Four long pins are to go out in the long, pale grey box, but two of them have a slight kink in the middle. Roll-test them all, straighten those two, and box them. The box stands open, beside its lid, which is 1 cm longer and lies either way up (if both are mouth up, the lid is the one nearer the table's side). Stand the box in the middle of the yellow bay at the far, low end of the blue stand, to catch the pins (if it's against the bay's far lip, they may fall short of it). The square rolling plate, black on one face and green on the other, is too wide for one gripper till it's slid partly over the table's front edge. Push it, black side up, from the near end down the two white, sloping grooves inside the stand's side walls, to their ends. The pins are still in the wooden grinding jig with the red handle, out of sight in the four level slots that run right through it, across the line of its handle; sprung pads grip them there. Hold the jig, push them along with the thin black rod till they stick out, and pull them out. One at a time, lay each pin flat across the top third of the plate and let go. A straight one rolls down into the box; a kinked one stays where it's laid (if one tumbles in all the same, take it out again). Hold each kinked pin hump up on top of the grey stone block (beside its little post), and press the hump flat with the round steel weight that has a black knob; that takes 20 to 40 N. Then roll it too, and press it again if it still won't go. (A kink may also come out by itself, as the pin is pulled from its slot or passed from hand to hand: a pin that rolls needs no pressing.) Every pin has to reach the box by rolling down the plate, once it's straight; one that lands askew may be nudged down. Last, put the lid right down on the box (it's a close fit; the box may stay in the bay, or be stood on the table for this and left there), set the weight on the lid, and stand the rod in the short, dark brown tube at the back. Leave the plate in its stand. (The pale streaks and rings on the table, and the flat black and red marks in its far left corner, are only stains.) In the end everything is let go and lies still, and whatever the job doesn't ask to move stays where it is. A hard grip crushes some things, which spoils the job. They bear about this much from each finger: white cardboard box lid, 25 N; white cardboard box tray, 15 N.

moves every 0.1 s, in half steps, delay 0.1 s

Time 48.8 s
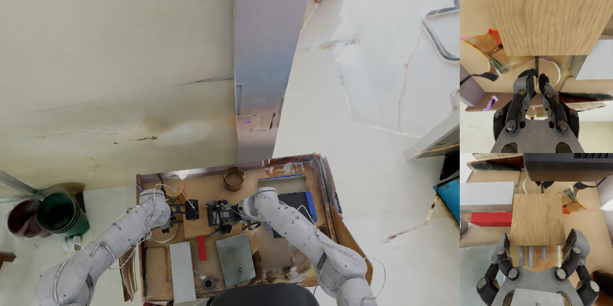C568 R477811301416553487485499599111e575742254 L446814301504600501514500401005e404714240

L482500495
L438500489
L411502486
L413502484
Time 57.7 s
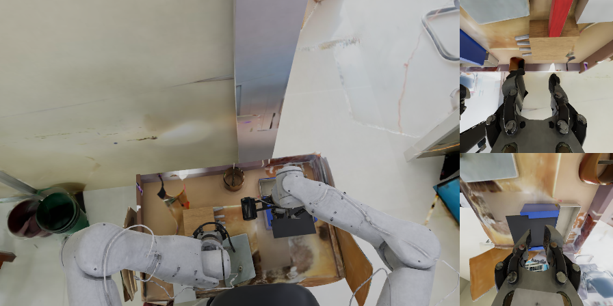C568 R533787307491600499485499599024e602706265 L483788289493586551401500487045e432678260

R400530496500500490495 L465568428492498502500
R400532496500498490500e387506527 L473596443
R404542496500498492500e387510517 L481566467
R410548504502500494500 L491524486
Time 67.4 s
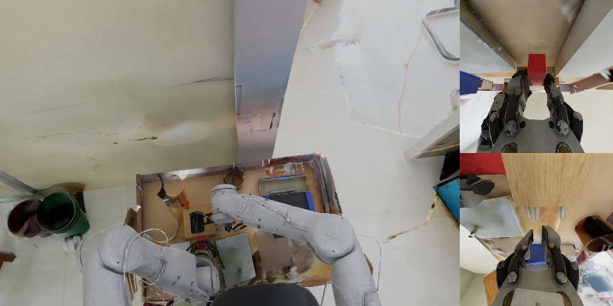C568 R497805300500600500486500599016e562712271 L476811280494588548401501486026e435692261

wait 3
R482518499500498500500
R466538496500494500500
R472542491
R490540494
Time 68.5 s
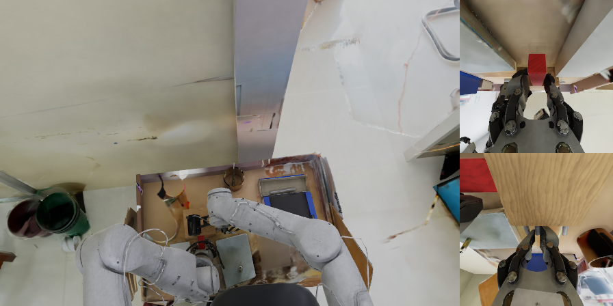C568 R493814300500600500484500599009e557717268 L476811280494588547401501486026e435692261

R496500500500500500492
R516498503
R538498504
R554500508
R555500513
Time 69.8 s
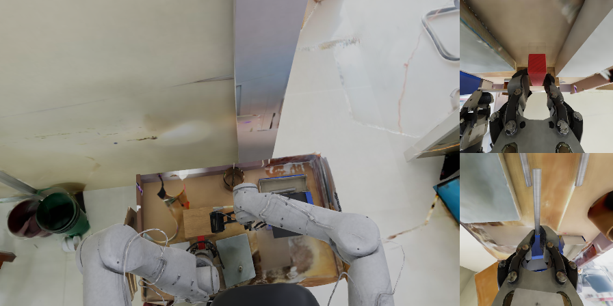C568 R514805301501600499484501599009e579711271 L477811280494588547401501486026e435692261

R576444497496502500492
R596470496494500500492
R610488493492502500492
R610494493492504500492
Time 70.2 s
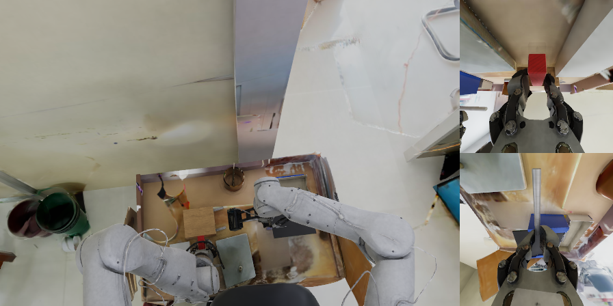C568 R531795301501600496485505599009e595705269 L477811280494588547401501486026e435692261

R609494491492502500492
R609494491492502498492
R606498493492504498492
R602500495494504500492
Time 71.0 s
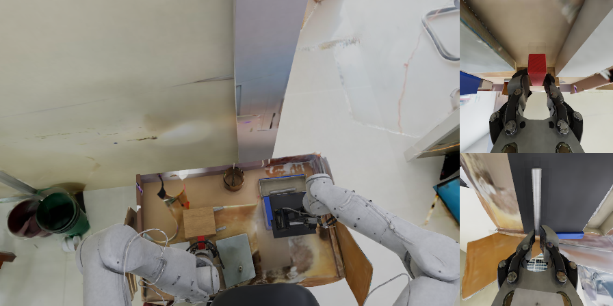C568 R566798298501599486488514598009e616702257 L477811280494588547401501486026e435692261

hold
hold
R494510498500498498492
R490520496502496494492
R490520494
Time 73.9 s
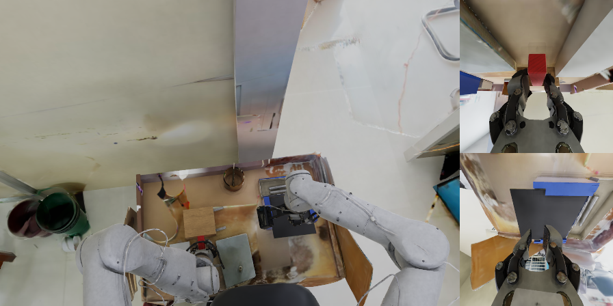C568 R549793301503599490483510598023e605700265 L477811280494588547401501486026e435692261

R399502529506490502500
R397502529506490502496
R397504529506492504500
R397504529508492504500
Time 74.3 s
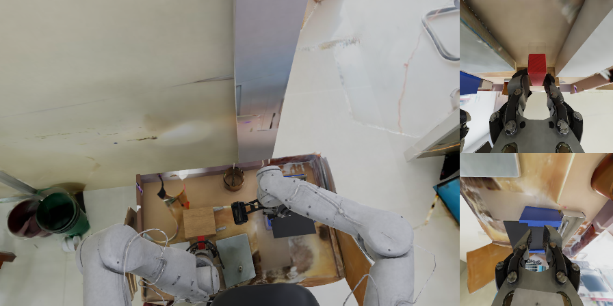C568 R528793308502600495476505597021e588702271 L477811280494588547401501486026e435692261

R399506527506492502500
R401520524504492502500
R403534522504494502500
R413556512
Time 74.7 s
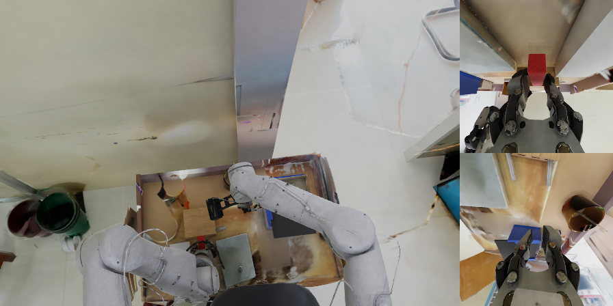C568 R508796314500600500470500596019e569706272 L477811280494588547401501486026e435692261

R420570506
R458548500
R488518495
R506502502
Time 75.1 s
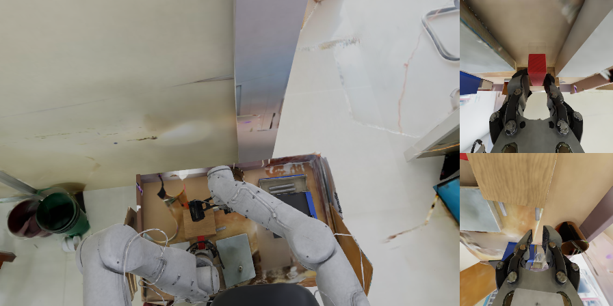C568 R494805315499600500469500595019e551713268 L477811280494588547401501486026e435692261

R504502500
R504502500
R504502500
R504502500
R504502502
R504502502
R504502500
hold
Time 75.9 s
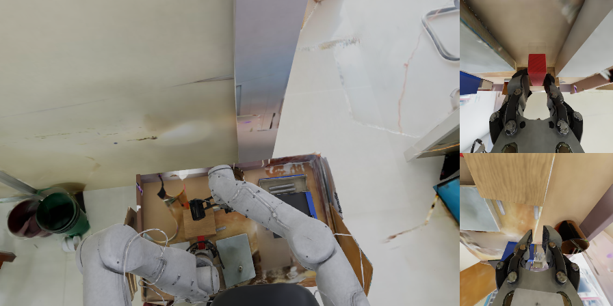C568 R495805315500600500470500595019e551713268 L477811280494588547401501486026e435692261

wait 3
R500502500
R496502498
R480520493500496500500
R466536488500494500500
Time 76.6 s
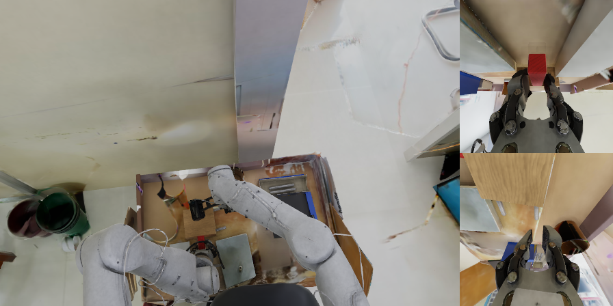C568 R494806315500600500469500595019e549714267 L477811280494588547401501486026e435692261

R477542487
R494540494
R504524498500500498480
R500510494500500498480
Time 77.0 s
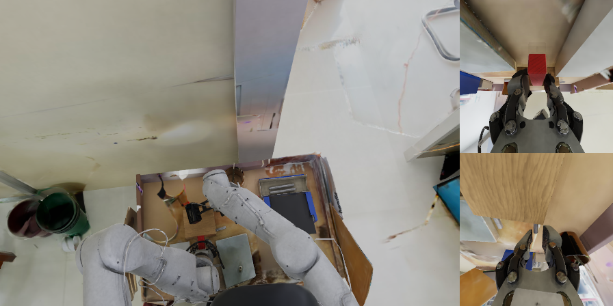C568 R491813314500600500468500595014e541718262 L476811280494588548401501486026e435692261

R496500496500500500491
R496500498500500502492
R496500498498500502492
R518500501
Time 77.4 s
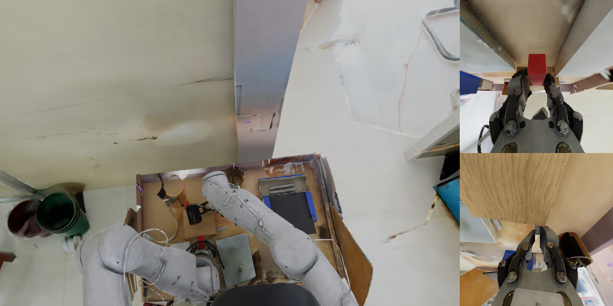C568 R491813314501600501468500595008e542718263 L476811280494588548401501486026e435692261

R538500504
R556500509
R564500511
R560498511
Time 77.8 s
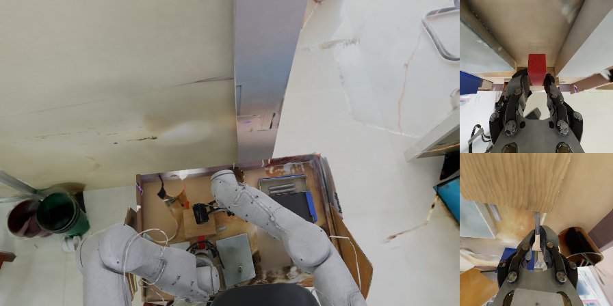C568 R498814314500600500468500595008e551717266 L477811280494588548401501486026e435692261

R560498511
R540490508
R520482503
R518440499
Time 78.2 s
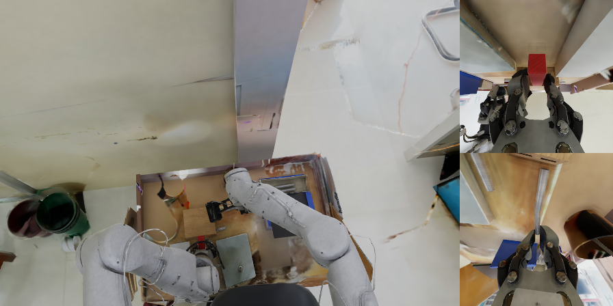C568 R508813315500600500468501595008e563714270 L477811280494588547401501486026e435692261

R530402499
R552406494
R569432481498502500492
R592468464494504498492e596462494
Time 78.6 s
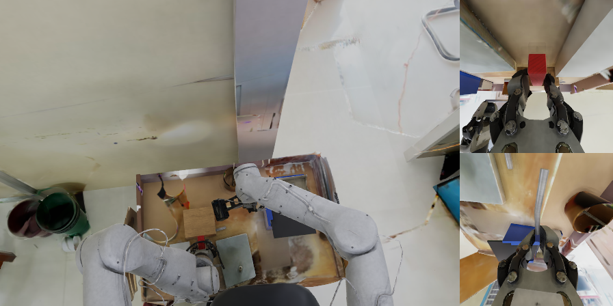C568 R516798313500600499468501595008e576706272 L477811280494588547401501486026e435692261

R600486458494506500492
R608496453492506500492
R608496453492508498492
R608494453492508498492
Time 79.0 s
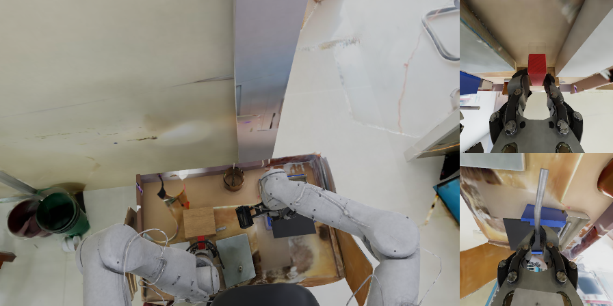C568 R537795304501600494472506596008e596700269 L477811280494588547401501486026e435692261

R606496453492506498492
R606498455494506498492
R606500455494506500492
R575508469494504500492
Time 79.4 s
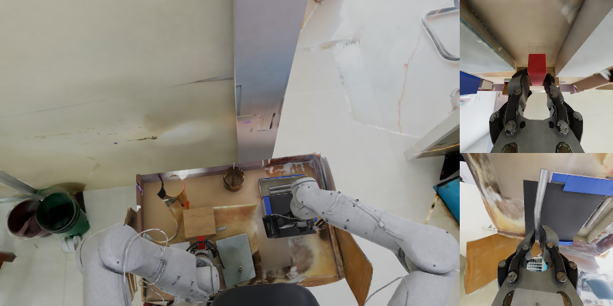C568 R558795294502599488477512597008e613698261 L477811280494588547401501486026e435692261

R543518486
R512512497
R506506496
hold
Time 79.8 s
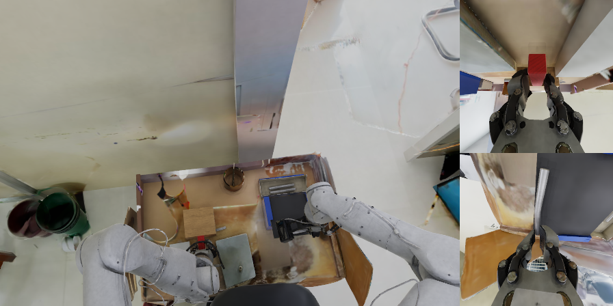C568 R566797291502599486478514597008e619699256 L477811280494588547401501486026e435692261

hold
R498510500
R494518498502500498492
R496518498
R498514496
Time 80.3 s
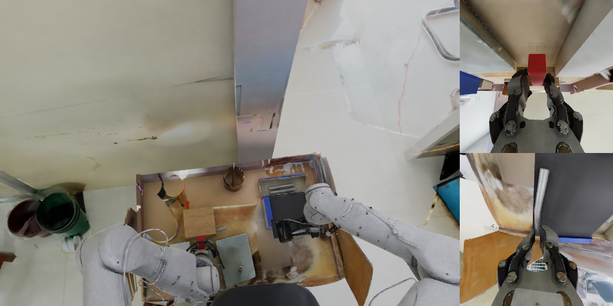C568 R566799291503599487478513597008e619699256 L477811280494588547401501486026e435692261

R498508498498500500514
R498504500500500500507
hold
hold
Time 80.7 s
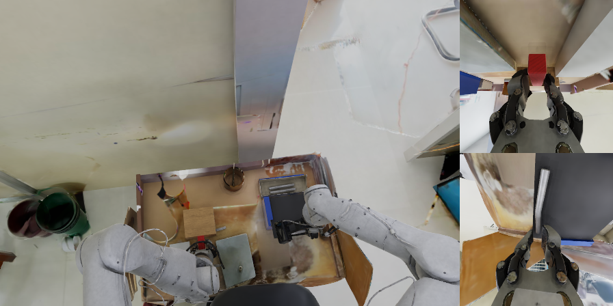C568 R566800291503599487478513597016e618700256 L477811280494588547401501486026e435692261

hold
hold
hold
R500468504
R500436508
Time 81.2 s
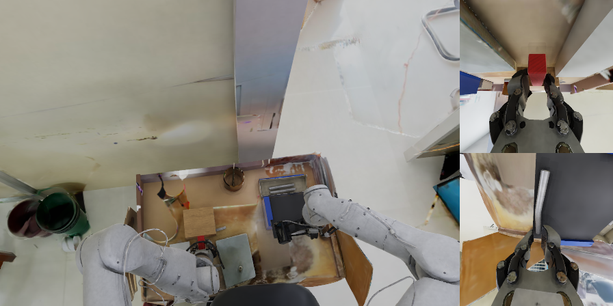C568 R566800291503599487478514597015e618700256 L477811280494588547401501486026e435692261

R499450514
R500482510
hold
hold
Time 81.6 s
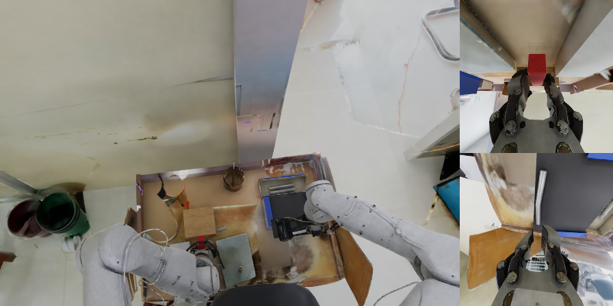C568 R566793292503599487478513597015e618697256 L477811280494588547401501486026e435692261

R454500504502498500500
R406500508506496500500
R378500507508494502500
R382502507508494502500
R382502505506492502500
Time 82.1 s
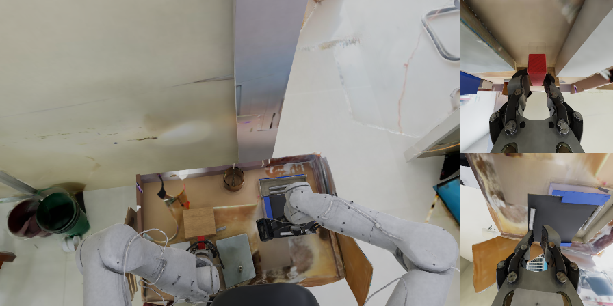C568 R548793293502600492477508597015e608698263 L477811280494588547401501486026e435692261

R382502505506494502500
R382502507508494502500
R382504507508494502500
R384518507506494502500
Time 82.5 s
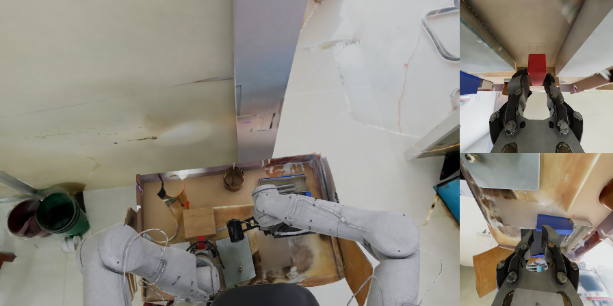C568 R524794295501600497473503596015e591701271 L477811280494588547401501486026e435692261

R386530507504496502500
R398554505
R406570506e398564487
R448548500e441546487
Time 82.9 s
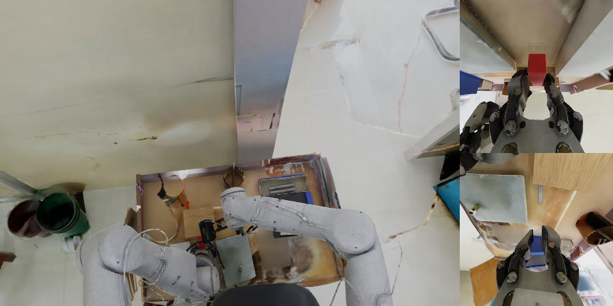C568 R502801297500600500470500595015e572707273 L477811280494588547401501486026e435692261

R482518493
hold
hold
hold
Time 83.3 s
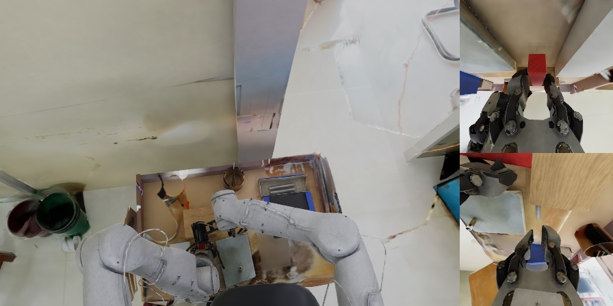C568 R498806296500600500470500595015e565712271 L477811280494588547401501486026e435692261

hold
R482516499502498500500
R464534494502496500500
R471542487
R490542492
R502524498498500498484
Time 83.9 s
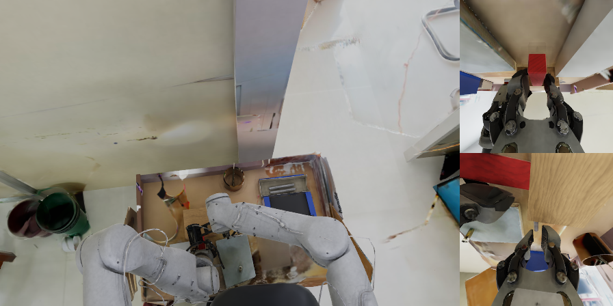C568 R493811296499600501469499595015e560715270 L477811280494588547401501486026e435692261

R498510494498500498484
R496502496500500500492
R496502496500498502492
R496502496500498502492
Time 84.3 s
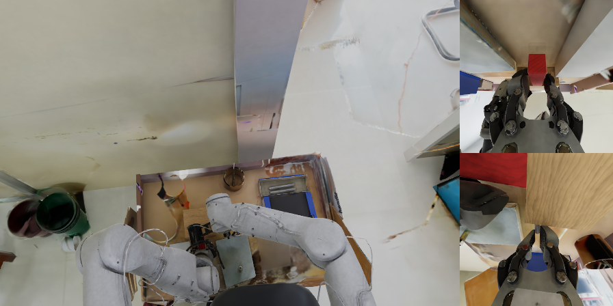C568 R494813296501600501469500595008e559716269 L476811280494588548401501486026e435692261

R514500499
R536500502
R552502506
R558502511
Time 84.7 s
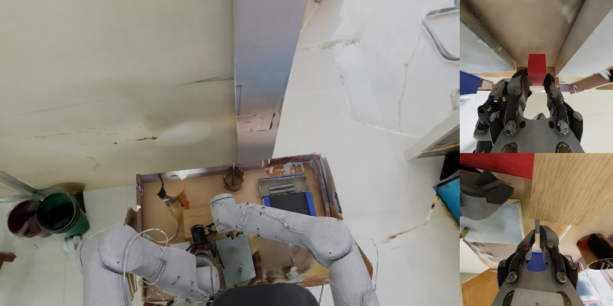C568 R498813296499600500468500595008e564716270 L476811280494588548401501486026e435692261

R558500509
R564498511e558502499
R544496508e542504498
R518496499
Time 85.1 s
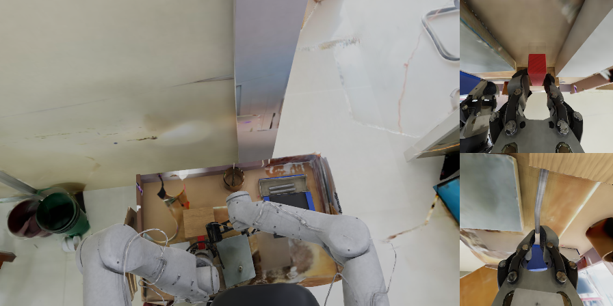C568 R510813299500600501468499595008e574714271 L476811280494588548401501486026e435692261

R510460494
R520426497
R534412506500502500492
R548416504
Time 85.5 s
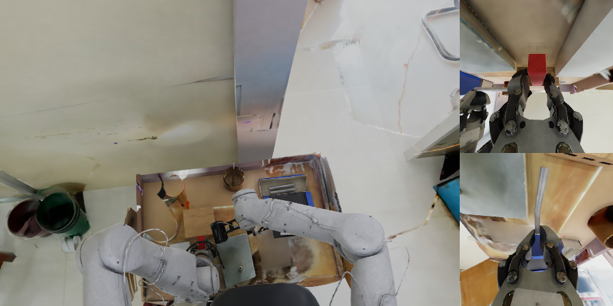C568 R514805297500600499469501595008e581711271 L476811280494588547401501486026e435692261

R576444507498504500492
R596470508494506500492
R610490505492508498492
R610494505492508498492
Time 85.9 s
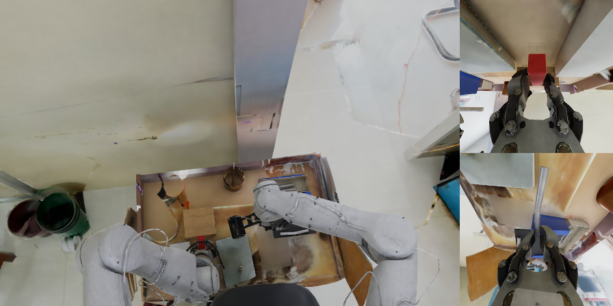C568 R530795298501600496472504596008e596704269 L476811280494588547401501486026e435692261

R608496505492508498492
R610496505492508498492
R606500505492508500492
R604504505492508500492
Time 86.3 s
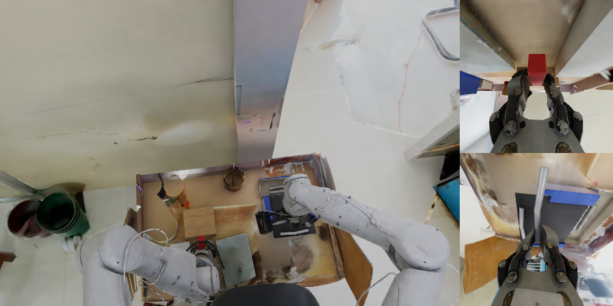C568 R553794299502599490476511597008e609701263 L476811280494588547401501486026e435692261

R574516505496506498492
R542526506
R514520497
R506508496
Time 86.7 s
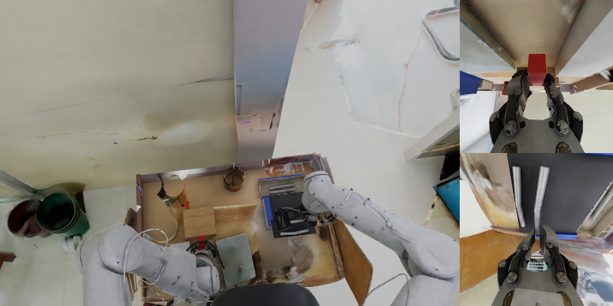C568 R565797300502599487480513597008e615702258 L476811280494588547401501486026e435692261

hold
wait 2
R496512496498498500492 L500500500500500500521
R494522494 L500500500500500500521
R496522494 L500500500500500500517
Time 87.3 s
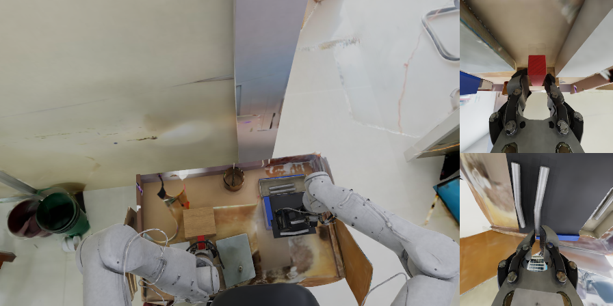C568 R566799300502599487479513597008e615703258 L476812279494588547401501486035e435691261

R498518496
R498510498500498500514 L503458478496488498500
R498504498500498500507 L508418454494476494500
Re496484506 L520428455491450482500
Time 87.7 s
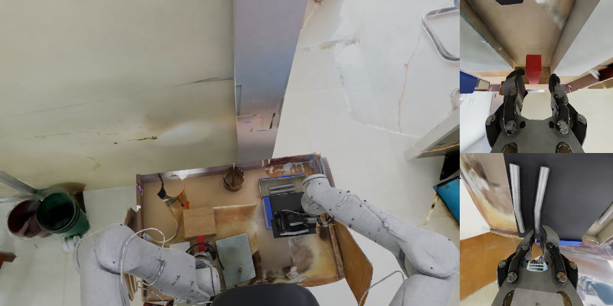C568 R565802299502599487479514597013e614704259 L476807275490589544402500479045e433690261

Re494480508 L518462459485424475500
R500464508 L518480461483414473500
R497434512 L520486461483414473500e455540480
R497450514 L518486465483414475500e453540478
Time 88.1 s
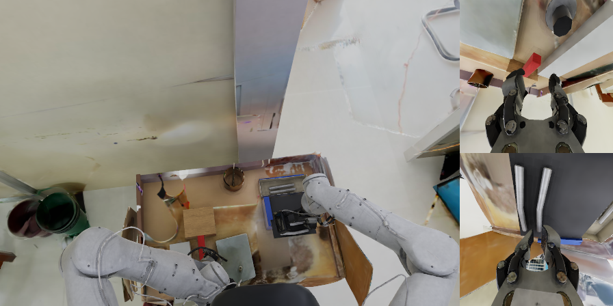C568 R565798299502599486478515597015e614701260 L478799266485595527429509430045e424691258

R500482508 L516488465481414475500
L516490465483414475500
L514494463483416475500
L512528447487438481500
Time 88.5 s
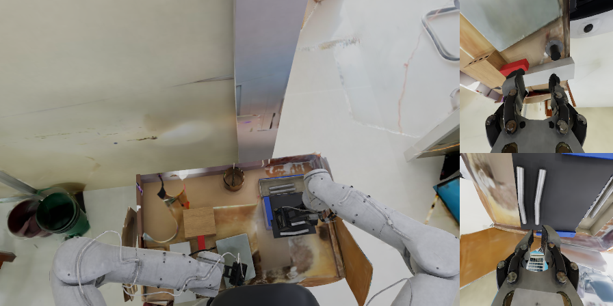C568 R565794300502599487478514597015e614698260 L480797258493600506487505401045e416698253

Re498486504 L513558435491460488500
Re498486504 L508544448492482494500
L501514480496496500500
hold
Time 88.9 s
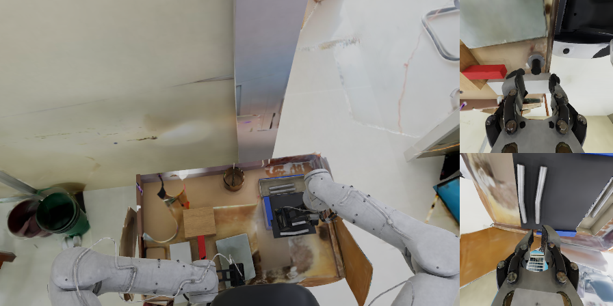C568 R565794300503599486478514597015e614696260 L482805248500600499513499401045e412706249

L500498504
hold
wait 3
R490496498502464504500 L502536504
R480490497506426506500 L502574504
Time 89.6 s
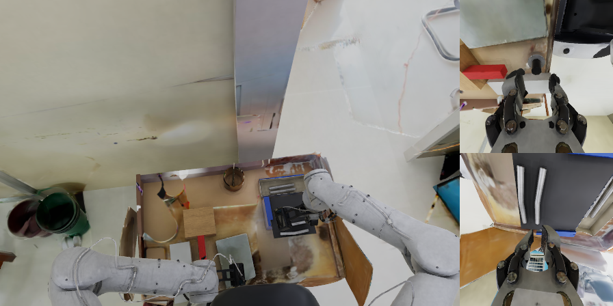C568 R565794300503599487473513595015e613695260 L482806249500600500513500401045e412707249

R474488495506414506500 L496568494
R484482497508404500500e441392527 L496540492
R488482495506398500500e457420514 L500516496
R486484493506394502500e464438508 L500506496
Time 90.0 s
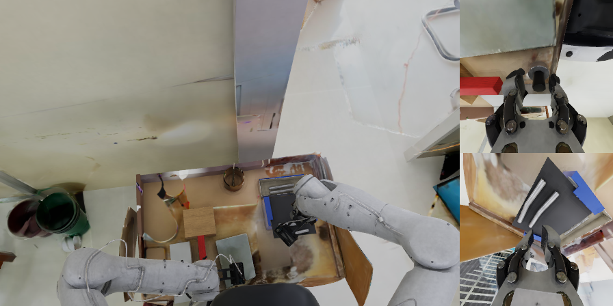C568 R559792300502600494427506568015e607683264 L482816250499600500513500401045e415712249

R482490491504390504500e460442506 L500502496
R480494489500390504500e454444508
R484498489498394504500e454456508 L500502498500500498460
R486500495500408504500 L500502498500500498460
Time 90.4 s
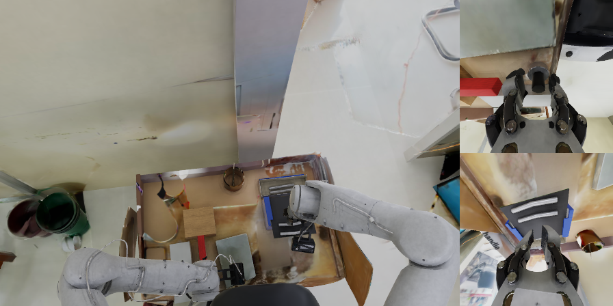C568 R554791299500600498400500501015e599673265 L482816249500600500513500401038e415712249

R484502497500414506500 L498502496500500500468
R480504497498414506500 L498502498500500500476
R482510499496414504500 L498502498500500500476
R480512501496414504500 L498502496500500500476
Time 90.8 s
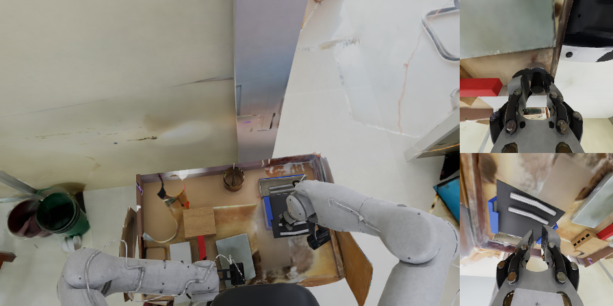C568 R550792298496600495421494439015e592669267 L482816249500600500513500401025e415712249

R480518499494416504500 L498500496
R480520497494416502500 L498502498
R478520499494414502500 L500460498
R476520499492414504500 L500420498
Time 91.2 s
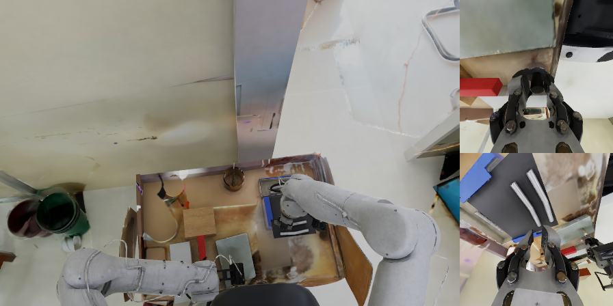C568 R545794297499599488475489404015e584671270 L482815249500600499513499401025e414711249

R484514501496452502500 L505416518502492498490e476468495
R492506500500490502500e458488500 L503434532502482498490e480476495
Re456478496 L497458556502460500490
R506498504 L496472580502444500490
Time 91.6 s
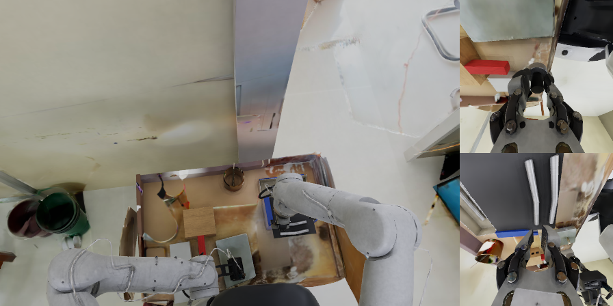C568 R542797297501599486504486401015e577672271 L481802252499600498524498403025e410707248

R504500502 L494482600502432500490
L491488602502426500490
Re464488496 L491490602502424500490
Re456484494 L494490600502426498490
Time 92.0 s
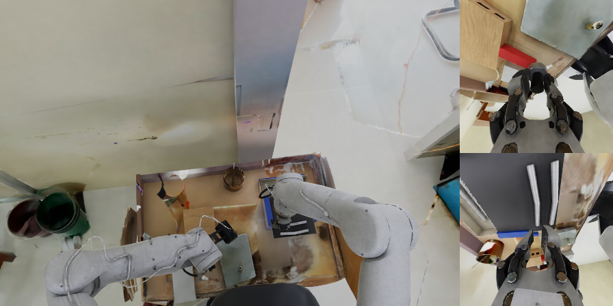C568 R543797297501599486504486401015e573670270 L479799270499600499568499427025e410707248

R504498504 L497494560502458498490
R504500502 L501496520502488500490
L504500498
hold
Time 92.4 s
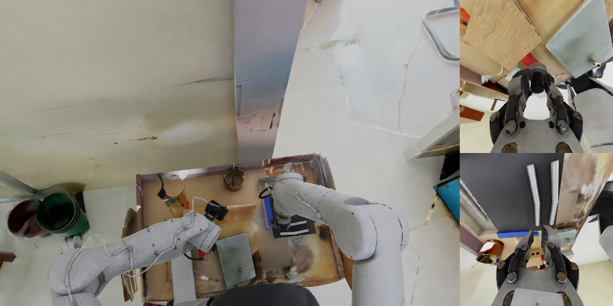C568 R543797297502599486504486401015e568669270 L478798280500600500585500447025e412709248

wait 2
R502514498
R506528494500498502500
R506532492
R504528494e462512500
